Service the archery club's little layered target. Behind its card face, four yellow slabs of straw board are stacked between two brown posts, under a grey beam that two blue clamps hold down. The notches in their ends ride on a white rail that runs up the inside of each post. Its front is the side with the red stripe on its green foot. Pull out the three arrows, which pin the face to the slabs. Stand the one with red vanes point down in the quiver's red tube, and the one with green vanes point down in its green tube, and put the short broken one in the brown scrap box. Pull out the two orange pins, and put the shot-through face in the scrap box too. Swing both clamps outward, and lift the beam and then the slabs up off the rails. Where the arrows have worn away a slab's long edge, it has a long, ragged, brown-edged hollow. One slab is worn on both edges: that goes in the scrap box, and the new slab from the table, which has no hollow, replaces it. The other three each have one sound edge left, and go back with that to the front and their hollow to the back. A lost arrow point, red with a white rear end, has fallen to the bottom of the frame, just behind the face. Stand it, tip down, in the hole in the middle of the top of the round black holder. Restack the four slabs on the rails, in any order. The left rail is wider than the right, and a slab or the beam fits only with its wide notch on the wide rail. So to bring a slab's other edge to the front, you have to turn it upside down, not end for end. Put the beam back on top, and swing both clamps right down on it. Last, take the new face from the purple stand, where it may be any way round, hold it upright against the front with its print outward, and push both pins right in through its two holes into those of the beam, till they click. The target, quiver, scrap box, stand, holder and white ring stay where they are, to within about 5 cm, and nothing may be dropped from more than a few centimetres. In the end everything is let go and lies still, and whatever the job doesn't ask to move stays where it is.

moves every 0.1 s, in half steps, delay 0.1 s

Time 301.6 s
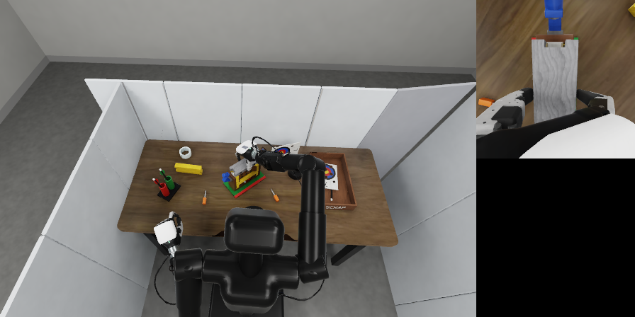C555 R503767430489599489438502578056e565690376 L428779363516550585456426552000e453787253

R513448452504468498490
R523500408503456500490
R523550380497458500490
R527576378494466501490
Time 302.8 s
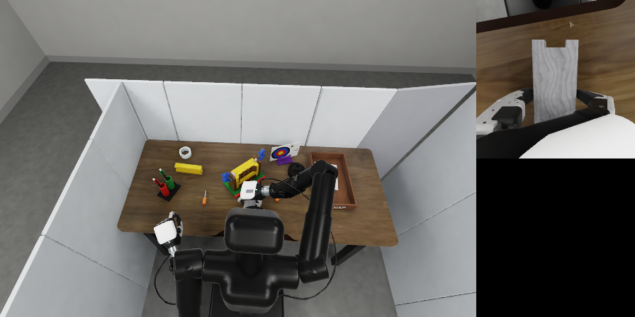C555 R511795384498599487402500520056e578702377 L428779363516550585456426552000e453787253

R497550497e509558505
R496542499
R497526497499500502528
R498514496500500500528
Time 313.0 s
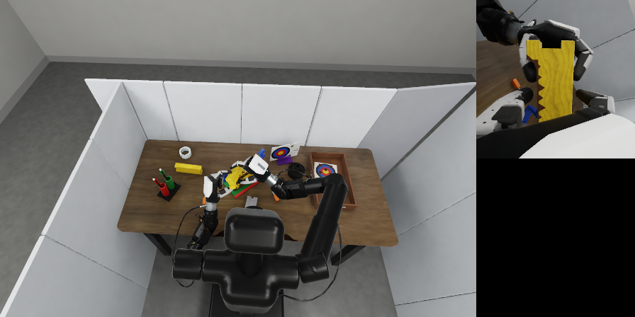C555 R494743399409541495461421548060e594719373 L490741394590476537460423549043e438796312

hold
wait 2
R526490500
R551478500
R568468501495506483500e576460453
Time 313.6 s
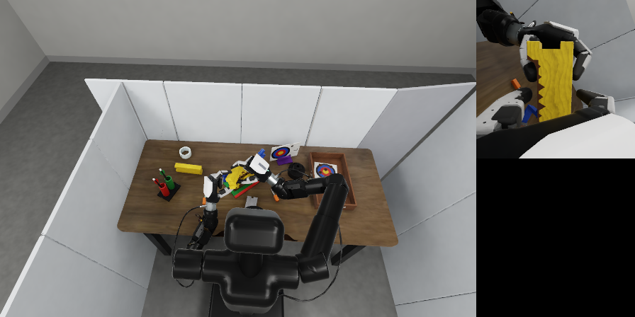C555 R496742399409541495462421549061e596718372 L490741394590476537460423549043e438796312

R571462495492510465500e580426442
R551474513489518450500 L512520492510504523490
R525494533487520436500 L521540484516508547490
R492530561488516432500 L526558480523512564490e395454531
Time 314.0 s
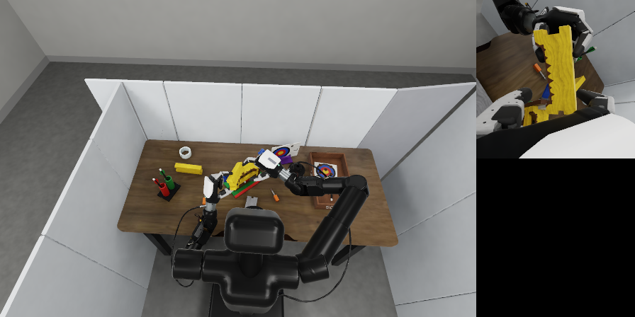C555 R509740402423564498449440561061e605705364 L492743392592483535468417546043e434795313

R475554582490514433500 L528566479528512571490e388442541
R466574596489516437500 L530566475528514574490
R468584600489516440500 L531564474528514574490
R470594591490514443500 L533562472528514574490e427430552
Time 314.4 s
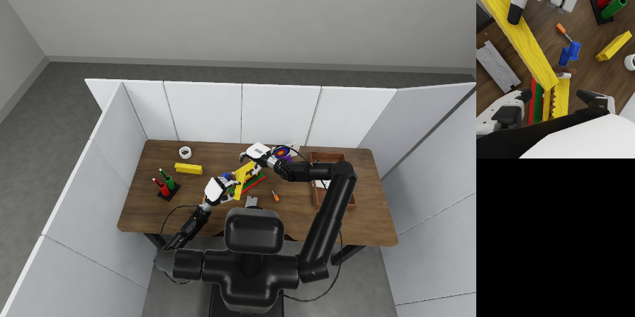C555 R506753417458591495436474573061e589692370 L498756387593524528516406530043e416785320

R475602585488516442500 L534558471528514571490e434426560
R486582553492512462500e387516525 L533558472529514572490
R490554525498506483500 L531558474529516572490
R497534510502500494500 L531556474529516569490
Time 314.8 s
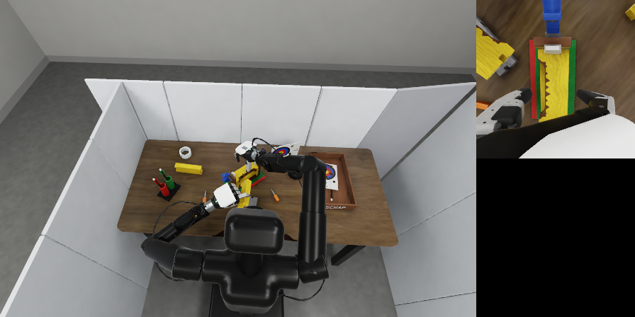C555 R502771430487599490439500579061e565694377 L504770381572563528563423509043e406774330

R498530506 L530552475529514569490e497438580
R499532502e481510505 L528552479529516569490e511434591
R503536500e479508504 L526550480530518571490
R501532498 L521550486530516565490
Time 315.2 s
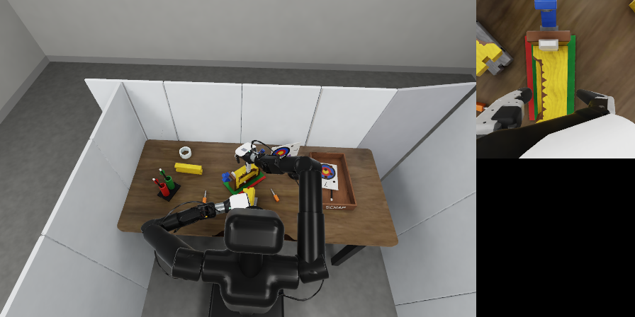C555 R502776431488599491439500580061e562696378 L509783377536586537593464492043e407764343

R499528502 L522548489526516560490
R497520500 L518544491514512534490e542468559
R498512499 L514538496507506511490e521478532
R498504499e481490498 L504540501
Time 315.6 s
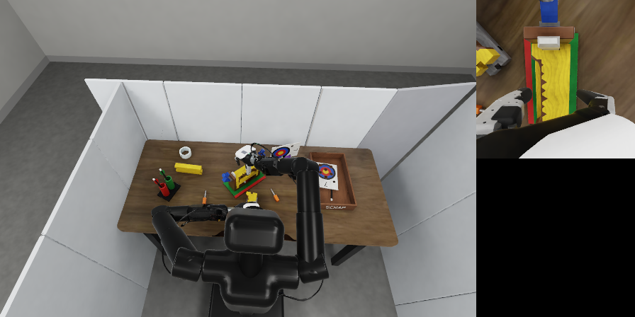C555 R502780431489599491439500579061e560698379 L512793374511587547598498481043e415759355

Re477486497 L497548503
L499530502499500502527
R497494503 L502512501499500502527e503500503
R496498502 L502502501500500500521
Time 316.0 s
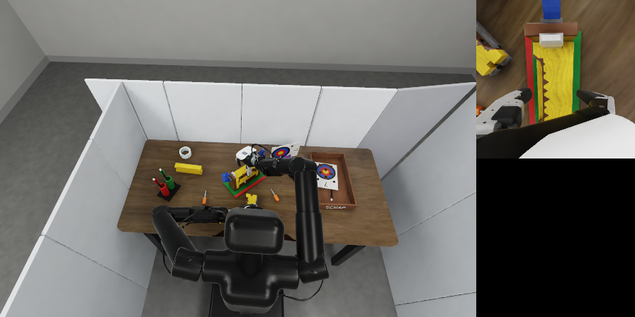C555 R503781431489599490439501580062e558697379 L511800375509587548598500480049e415759356

L502498504501498498506
hold
hold
hold
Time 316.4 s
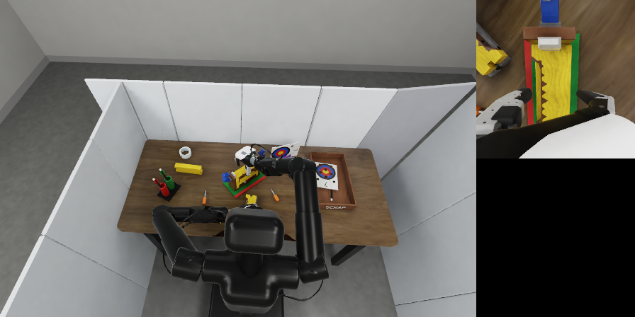C555 R502781431489599491439501579062e558697378 L511799375510587548598500481056e415759356

hold
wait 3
R502510501
R503520503
R502526501
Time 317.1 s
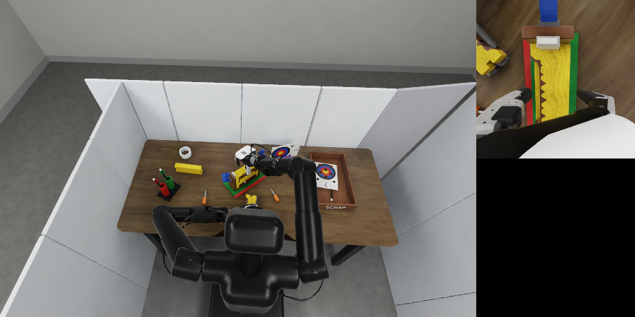C555 R502781431488599492439500579062e557697379 L511799375510587549598499481056e415759356

R498532496498498499500
R498530496
R500526497
R506518499
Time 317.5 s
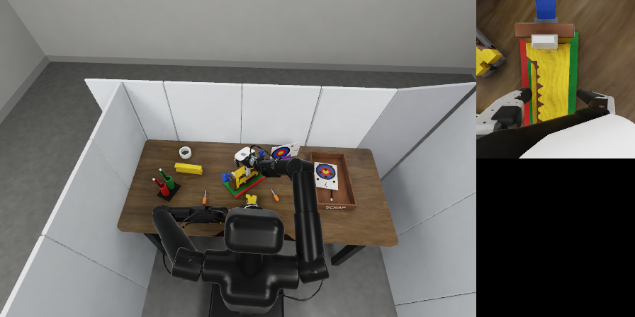C555 R501785431489599491439500579062e556700379 L511799375510587549598499481056e415759356

R508512499
R506508499500500500460
R506504499500500500460
R504504498500500500463
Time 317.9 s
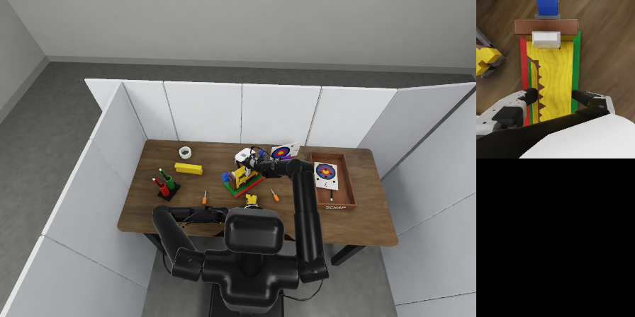C555 R502786431489599491438500579044e556702379 L511799375510587549598499481056e415759356

R504504501498500499464
R503504500498500499464
R503504500500500500464
R503502503
R503504500
R503504500
R503504500
R503504500
R503506500
R503504500
R503504500
R500490500 L495468483
R499478502 L491434467498500499500
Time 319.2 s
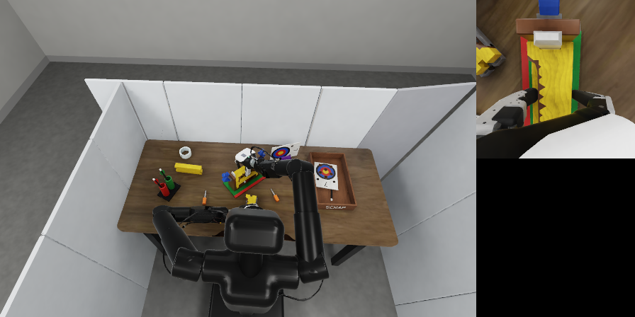C555 R502786431489599491438500579043e557700379 L511799374509587548598500482057e414758355

R497452500 L487416456490496471500
R496428499 L483418461481488447500
R496410502 L459436467471480438500
R496408502 L446446475465480436500
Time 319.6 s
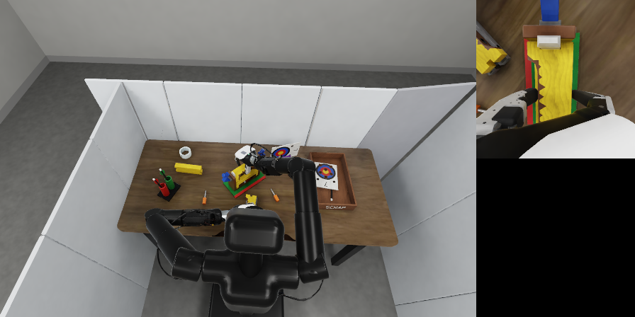C555 R502779431489599490438501579043e557696378 L510783367530586541595474485057e407758349

R496406502 L432448492466478434505
R496402502 L426450502466476434505
R491402482500492528490 L420458513465476436505
R485404462500484557490 L418458519466478437505
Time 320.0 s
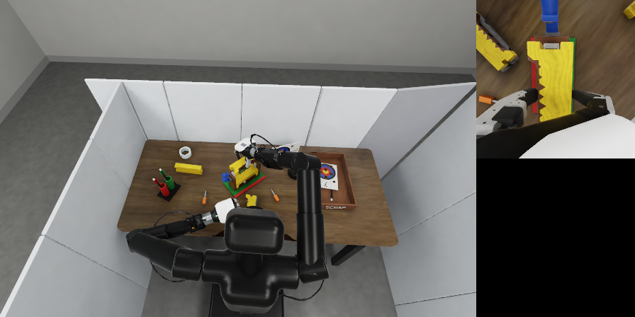C555 R501763431487599490437499578043e561686374 L500770364566570527571430508058e394760328

R480434422497482574490 L419460527467478435505e485518413
R474466389493480579490 L424462531467478435505e498528426
R467490363489476578490 L429466538467478435505
R464492360487476580490 L436466541469480434505
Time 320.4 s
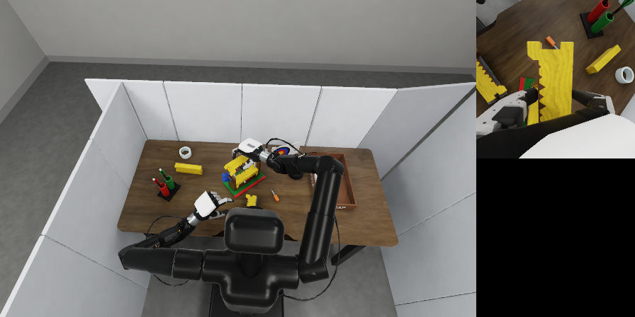C555 R495749416443581487436466568043e579689373 L485760370589539524529411535059e391763313

R478498413490486548490e553596507 L448468545468480431505
R495506465489496517490e532556502 L457470547468482431505
R506500502496504505490 L474474548471482431500
R502492504 L487476551471480431500e588588483
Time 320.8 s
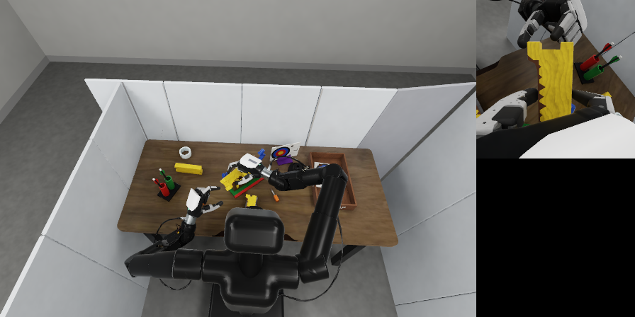C555 R491750400425562476440453565043e588704374 L475753380595500532481419556060e398772308

L508480550471482433500e615598488
L521482548473484435500
L532480536485490457500
L540478527497496482500e582540520
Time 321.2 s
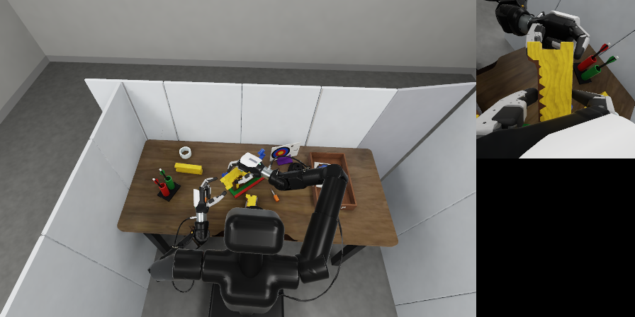C555 R491749401425561477441452565043e588704374 L476751390584471547445448565060e416788308

L524480514502500494500e547520512
L508490506
L497496503
L496498502
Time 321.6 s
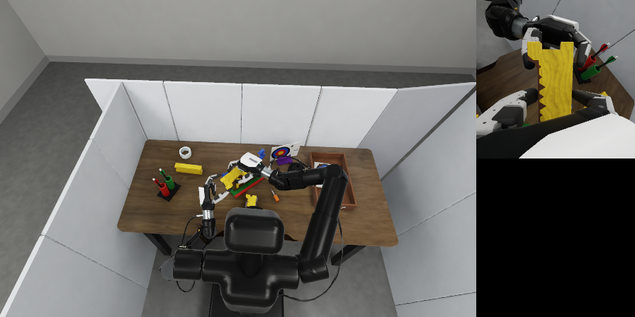C555 R491749401424561477441452565043e589704374 L480748392581466547442451565060e425792310

L497498500
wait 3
L511498509
L522496518
L528494520
L529494518500502497500e537512517
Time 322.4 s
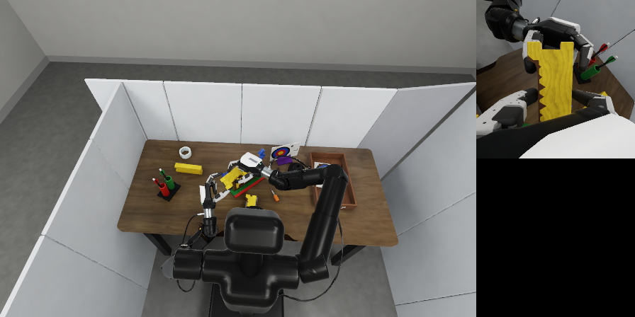C555 R491748401424561477441452565043e589704374 L482748394581466548441451565060e426793311

L520498511e532510505
L508502506
L500504503497498500460
L499502502499498502460
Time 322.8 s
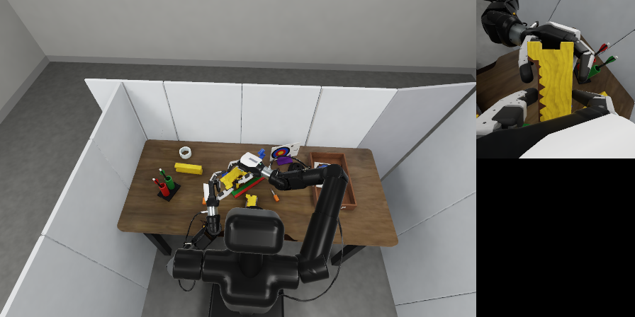C555 R491748401424561477441452565043e589704374 L485748396581465547442452566052e431794313

L500500500500500500461
L500502500500500500463
L500500500500500500463
L500500500500500500463
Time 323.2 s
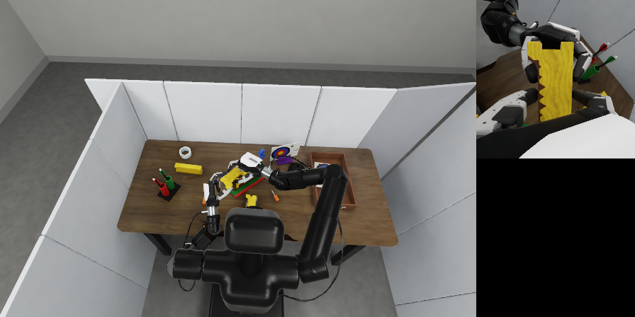C555 R491748401424561477441452565044e589704374 L485748396581466547442452566043e431794313

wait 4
R501502498500500500532
R501502498500500500532
R500500500500500500525
R500500500500500500506
hold
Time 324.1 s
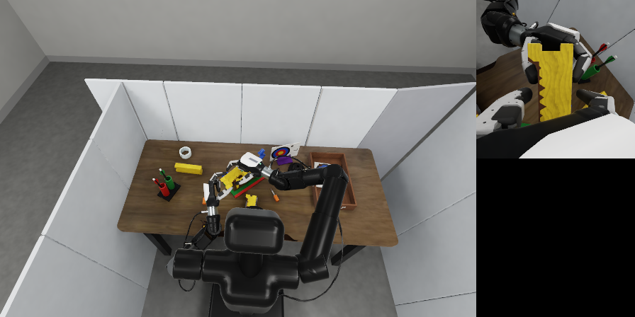C555 R491748401424561477441452565061e589704374 L485748396581466548442452566043e431794313

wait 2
R522480508
R544462515
R562462493502506478500
R564470469503512458500
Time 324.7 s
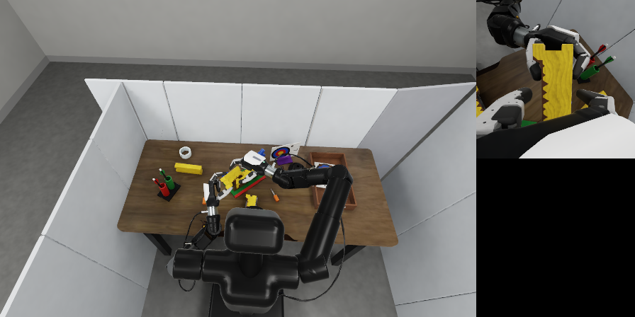C555 R496745402425562478441453566061e592700371 L485748396581466548442452566043e430794313

R538514487503514438500e488404470 L513510490511506524490
R514558521505516427500e429424502 L523524480522514549490
R497582567504516434500 L528538479528518564490
R488592591502512443500 L528544479530516571490
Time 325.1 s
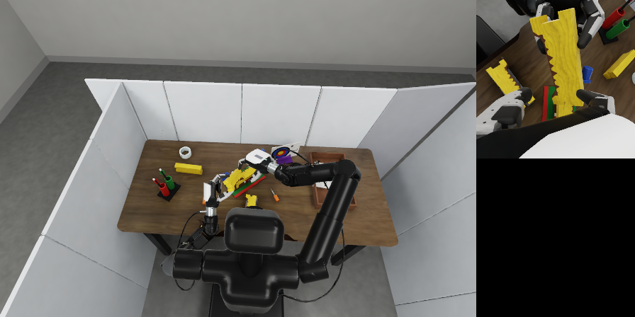C555 R504751405453587487436477574061e588685368 L489750393589479540457435562043e424791314

R490592615503514448500 L532544477529518572490e431450529
R493592620503514448500e357526537 L533540475529518572490
R493572579502508468500e393526524 L533536475530518571490
R494554536503502484500 L533532472532518569490
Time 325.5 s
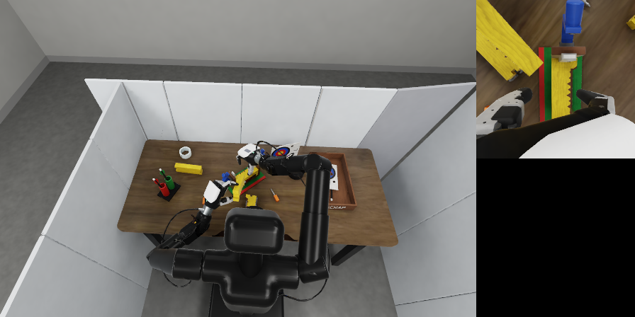C555 R504768425484598491439498579061e567687375 L496759388594520528504412548043e411781320

R495540509499500494500 L534530474532518569490
R499536504 L534530474532518569490
R502538501e479518506 L533528475533518570490
R500538497e478516505 L533528475533520570490
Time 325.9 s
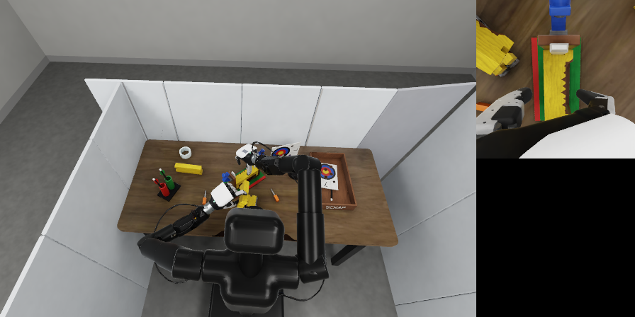C555 R503774428488599491440500580061e560691377 L503768382577559526553419525043e403770330

R500536497 L532528477533520568490
R500536497 L532528477533520568490e515452577
R498536496 L528530479533520568490
R498538496 L529532480533522568490
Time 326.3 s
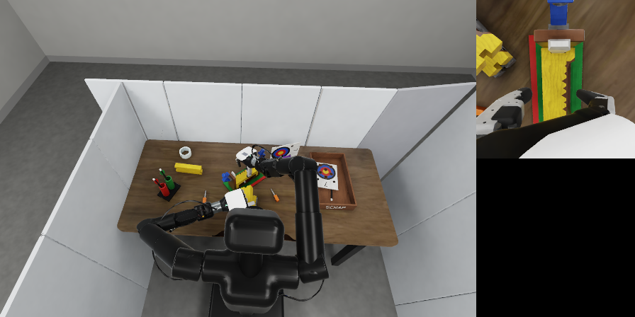C555 R503780428488599491440500580061e557694378 L507777377543584534589454502043e404760343

R498538496 L525534484529522562490
R500538497 L523536488529522557490
R500526497 L516538493520514536490
R498512499 L513540493509508515490
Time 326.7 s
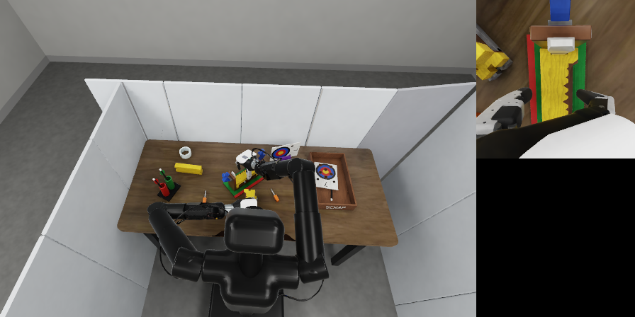C555 R503786428488599490440500580061e557699379 L510785375511587547599495485043e412754357

R499504502 L508544496
L501548498
L501532498496500499526e501506496
R498504496 L501514498497498500526e500496503
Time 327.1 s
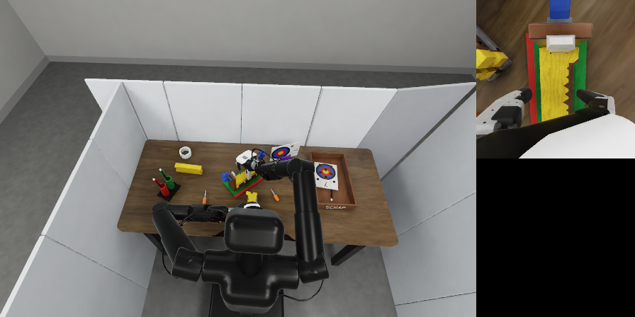C555 R503787428488599491440500580061e557700379 L511792374509586550598500482043e415756358

R500504497 L500502500500500500521
L500498503500500500507
hold
hold
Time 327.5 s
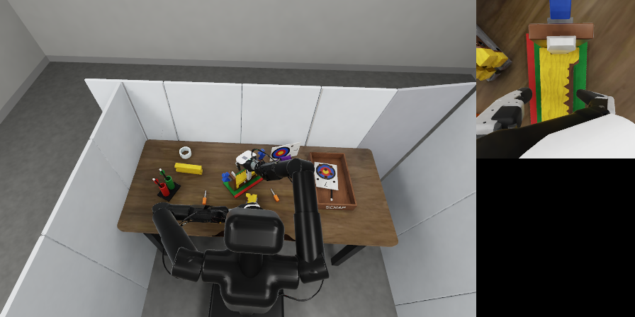C555 R503787428488599491440501580061e556700379 L512793374509587549598499482056e415756358

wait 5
R497512500
R496526499501498498500
R494534498
R497534497
